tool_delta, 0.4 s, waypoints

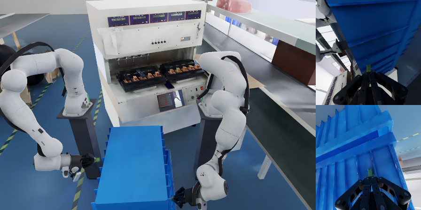R 79 1103 660, -77 60 19, -28 -6 -96, 0. L -381 982 850, 83 38 40, -41 91 -2, 0. Camera 800, 0 55 83, 100 0 0

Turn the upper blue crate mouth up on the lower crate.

R505468500500500500499 L501499501500500500499
